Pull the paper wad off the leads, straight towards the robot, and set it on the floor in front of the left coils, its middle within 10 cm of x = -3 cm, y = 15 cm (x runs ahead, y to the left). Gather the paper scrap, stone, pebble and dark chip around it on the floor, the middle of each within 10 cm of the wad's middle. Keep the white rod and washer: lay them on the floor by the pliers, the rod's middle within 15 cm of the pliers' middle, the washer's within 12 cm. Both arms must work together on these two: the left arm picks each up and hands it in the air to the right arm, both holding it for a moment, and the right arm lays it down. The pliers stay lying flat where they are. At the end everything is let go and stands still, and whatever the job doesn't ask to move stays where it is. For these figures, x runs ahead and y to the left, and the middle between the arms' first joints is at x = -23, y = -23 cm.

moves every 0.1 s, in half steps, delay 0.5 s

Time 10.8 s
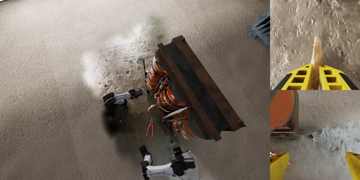C573 R599776196543588521546499411095 L507845350513585551564532430009

hold
L499500502500498500540
L499500502500498500540
L499500502500498500536
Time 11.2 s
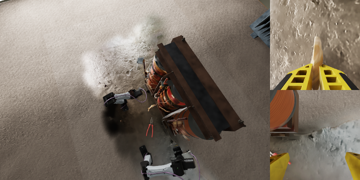C573 R599776196543588521546499411095 L507845350514584552561534428009

L500500500500500500509
L500500500500500500505
hold
hold
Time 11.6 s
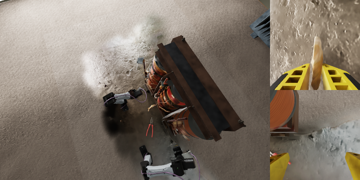C573 R599776196543588521546499411095 L507845350515584552560534428033

hold
L488482501506486487500
L479464503512474475500
L494436490514468465500
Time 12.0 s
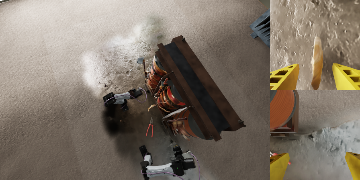C573 R599776196543588521546499411095 L507845350515584552560534428055

L510420474514468465500
L554436446509482485500
L590448432511492501500
L599466394504510478500
L590474365497526445500
L582464344479532413500
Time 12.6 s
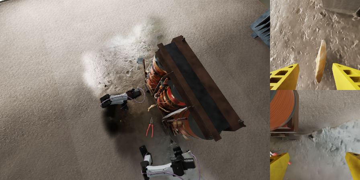C573 R599776196543588521546499411095 L507837349523578558570528435055

L591460340464530403500
L610476375464510421500
L628486406468494441500
L632500441476480458500
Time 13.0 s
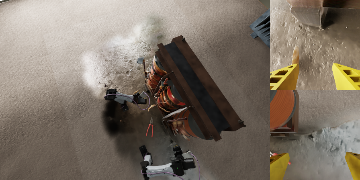C573 R599776196543588521546499411095 L522831333531575558565528429055

L625506455482480467500
L592506473490484480500
L560518491500488496500
L531514499504492502500
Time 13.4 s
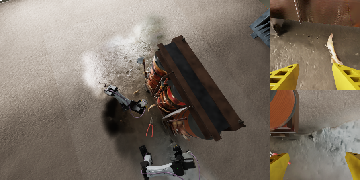C573 R599776196543588521546499411095 L533828309568563539553495415055

L515506505504494502500
L511494505501494498500
L511492505499494497500
L509492504499494497500
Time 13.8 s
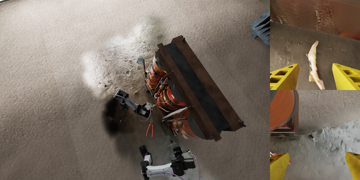C573 R599776196543588521546499411095 L548835302569560541558488419055

L508494506
L504498506
L502502505
L498504504
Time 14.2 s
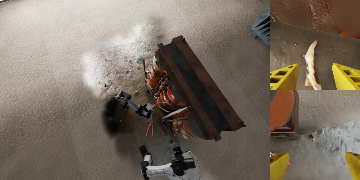C573 R599776196543588521546499411095 L550837302568561542559490420055

hold
hold
hold
hold
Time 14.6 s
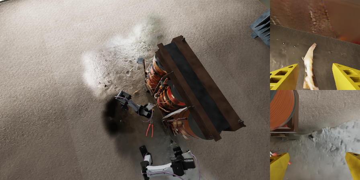C573 R599776196543588521546499411095 L551836302568560543560489421055

L512520508504498506500
L525540518509498513500
L524554520510498516500
L518552513510500516500
L511534501506504511500
L511520494502504505500
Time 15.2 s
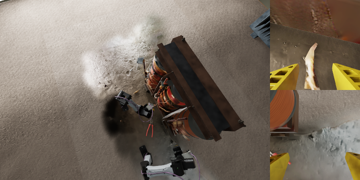C573 R599776196543588521546499411095 L551836303567560544561490421055

L507512494501504503500
L505512494
L505514494500504504500
L505514494
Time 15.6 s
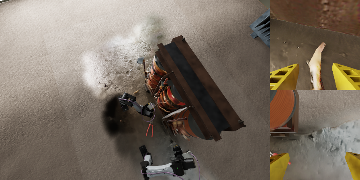C573 R599776196543588521546499411095 L553845307559563550565501424055

L505510494
L503508495
L500508496
L500508496
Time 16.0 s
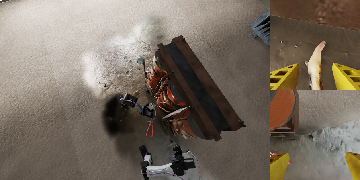C573 R599776196543588521546499411095 L554847307558564551564503424055

L500508496
L500508496
L498508495
L498508495
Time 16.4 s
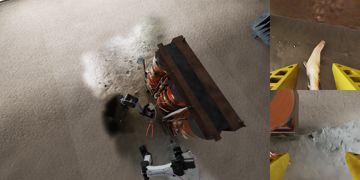C573 R599776196543588521546499411095 L555848307557564551564503424055

L497508496
L497506496
L496506498
L496506498
L495506497
